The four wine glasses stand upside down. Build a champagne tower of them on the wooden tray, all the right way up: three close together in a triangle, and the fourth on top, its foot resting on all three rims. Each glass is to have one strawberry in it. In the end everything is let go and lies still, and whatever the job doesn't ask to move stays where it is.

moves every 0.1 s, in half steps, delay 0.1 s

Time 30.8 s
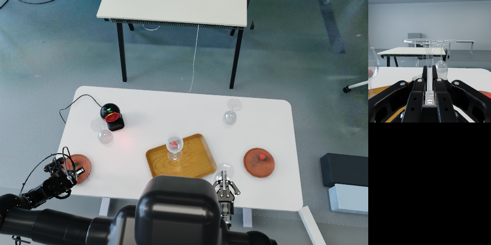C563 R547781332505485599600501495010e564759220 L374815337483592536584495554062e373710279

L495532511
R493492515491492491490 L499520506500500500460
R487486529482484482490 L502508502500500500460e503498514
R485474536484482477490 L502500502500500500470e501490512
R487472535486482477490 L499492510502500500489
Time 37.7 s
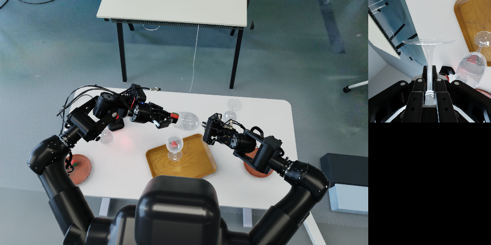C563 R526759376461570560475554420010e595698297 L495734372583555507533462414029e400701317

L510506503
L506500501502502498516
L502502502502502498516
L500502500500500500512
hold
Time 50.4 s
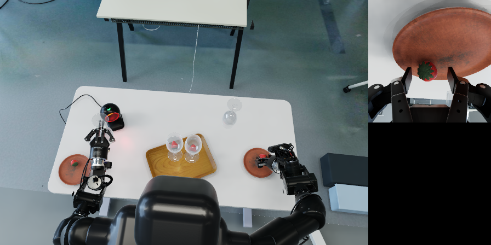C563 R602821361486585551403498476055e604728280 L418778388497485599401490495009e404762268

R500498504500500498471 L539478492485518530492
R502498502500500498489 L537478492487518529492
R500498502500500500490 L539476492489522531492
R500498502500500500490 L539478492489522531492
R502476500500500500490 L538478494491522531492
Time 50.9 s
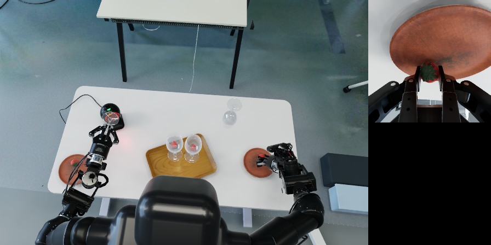C563 R602822362486585550403498476030e604728281 L427774385516499599407465515009e393754266

R502454496 L540476494491522531492
R496436498504498502490 L538476496493524531492
R488430499 L540474496495524531492
R474438499504496504490 L536476496495524531492
R462442502507494505490 L540474496497526530492
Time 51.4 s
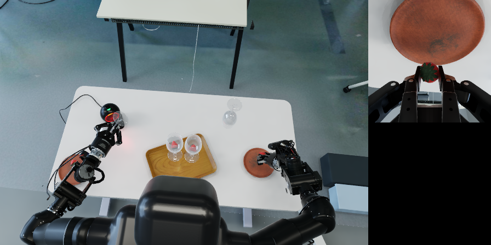C563 R598810361484584551403497474030e608721277 L436770383534514593425444536009e385745271

R456450502507492505490 L520482500520524560492
R452450503507492505490 L506488501541526586492
R450450503505492506490 L500496502545526592492
R450450503505490508490 L498492504547526592492
R452450505505490508490 L496494504547526594492
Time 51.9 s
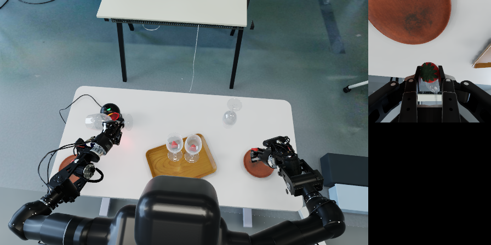C563 R585798362475581553406493467030e610716274 L439768383544518588486405527009e380735277

R452450503505490508490 L494494505547524594492
R450448503507490507490 L494494505547524592492
R450450503505488508490 L496496504545526594492
R452450503505488508490 L494496505545524594492
R450448505505488510490 L494492505547524592492
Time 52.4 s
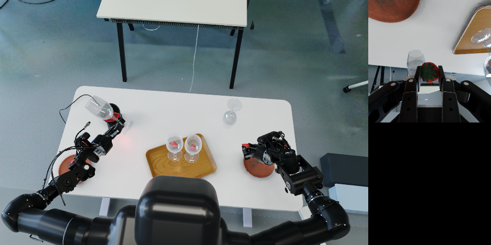C563 R572786362464577553410488458030e611712273 L437766384548522585567428480009e377726282

R452448503503486510490 L496494504547526592492
R452448503503486508490 L496496504547526594492
R450446505505486508490 L495496507547524594492e500470520
R448448503505484510490 L494496505545524592492e500470520
R448448503503484510490 L517490504524520562492
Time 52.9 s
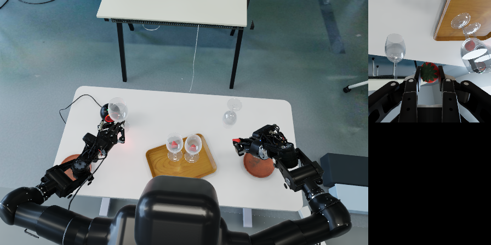C563 R560773362452572550417482447030e610709274 L437764384548527584583517447009e377720286

R448450503503484510490 L536490502501514532492
R448448505503486510490 L558488498492516525492
R450450505501488510490 L564490498493518527492
R448448505501486510490 L570488497493520527492
R448448503501486510490 L568490497493520527492
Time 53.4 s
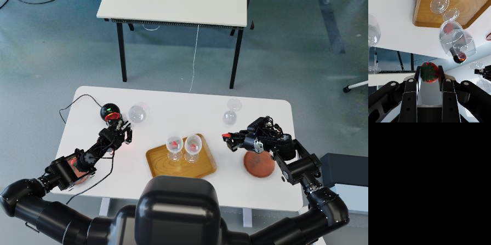C563 R547761362440566544427476436030e609708278 L449763384548544576564542435009e379716292

R448448503501488510490 L568488499495522527492
R448448503501488510490 L568488499495524527492
R446448503499488510490 L566490499495524527492
R446448503499488510490e483478530 L564490502495522527492
R446448503499488510490e481476530 L564492502494524525492
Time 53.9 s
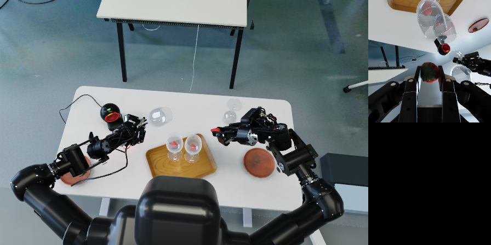C563 R534749363429561536437469429030e606706284 L465762383548561562538550422009e386714303

R450448507501488508490 L563492504496524522492e550460555
R468466503501492506490 L539494504499514514492e534462537
R472474505498494504490 L535488507501512514492
R471474507 L533494505499514514492
R466470505500496504490 L536494502499514512492
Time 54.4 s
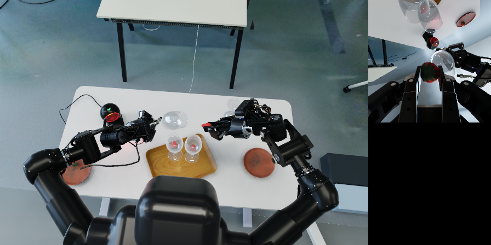C563 R525739363424557530444465425030e602703290 L477762383546571553516552416009e395708314

R476478504e489480511 L524494504499510510492e530468521
R475476509e485474516 L526484501499506508492e530460519
R465466515 L532466503501506506492
R473474511 L524472502502504504492
R488490503 L506490501
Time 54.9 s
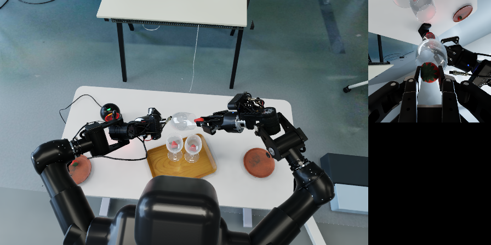C563 R517733365423556529445464424030e598699294 L485759383545575548506552415009e402701318

hold
hold
hold
R494504503
R488508505
R486510505
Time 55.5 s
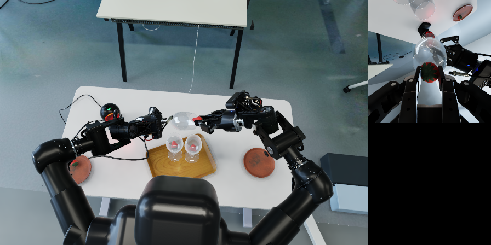C563 R516733366423556529445464424030e597699295 L486758383544575549505552415009e403701319

R492508503
R494508503
R492510503500500502490
R488510503e492490505
R490510503e492488505
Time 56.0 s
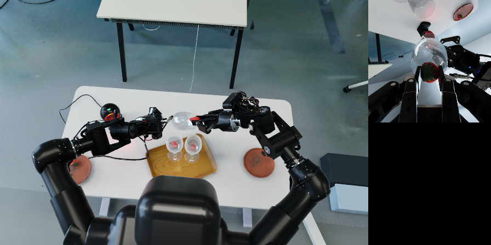C563 R514735367422556529446464424030e596700296 L486758383544575549505552415009e403701319

R496500502500498500516
R498498502500500500516
R500500502500500500512
hold
hold
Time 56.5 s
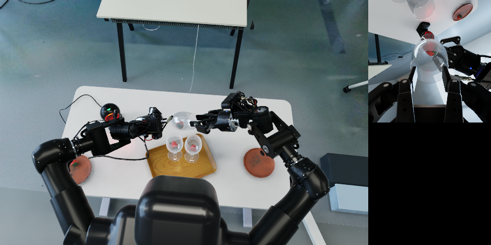C563 R513735367422555529446463424044e595698297 L486758383544575549505552415009e403701319

hold
hold
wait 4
R518490494
R533478487
R546490495499516506500 L496510482495494494492
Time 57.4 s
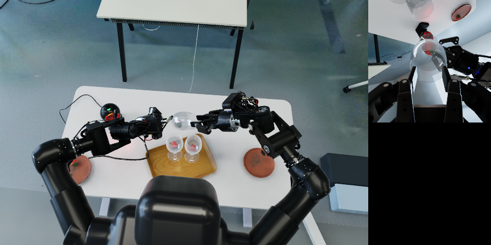C563 R514734366421555528447463424045e596698296 L486758383544575549505552415009e402701319

R544506502497528510500 L492518465493486487492
R543528504495532513500 L491530445488482483492
R537534508498534516500 L490536439488480481492e470532479
R535540509496534517500 L494540436488480479492e472534479
R535540507496534517500 L494540436490482479492
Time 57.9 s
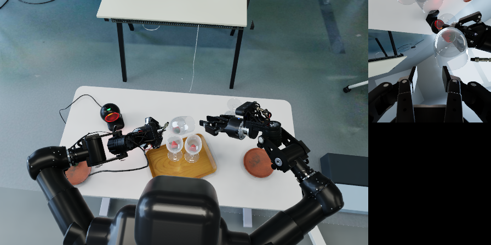C563 R523737368425547547434455439045e604702286 L483763374547572551525544414009e397707315

R533538507498534516500 L500540438490486477492
R533540505498532516500 L502544438487488475492
R531542507498532516500 L506546441487490475492
R531542507498534516500 L510548443489492473492
R518528500468536541500 L519552448491494471492
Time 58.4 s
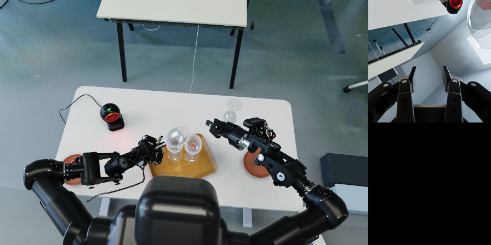C563 R531745372436535568427444461045e608707279 L483772360556565552544530415009e391718309

R505516493440536568500 L523558451491494471492
R502504498437538577500 L530558461495492472492
R502506498437538575500 L535558464497492472492
R500506496435536577500 L541558470499492470492
R498504496435536577500 L544558474499492472492e530588463
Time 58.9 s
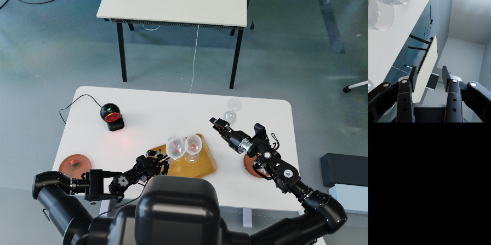C563 R533747373439533572474406521045e609713277 L489785352567549555555516418009e392733303

R500506498435536577500 L546558477499492472492e538586462
R498506496435536577500 L548556479501492470492
R500508496435536577500 L548556481503494472492
R498506496437536575500 L547556483501494474492
R511520507463532548500 L539558492502496480492
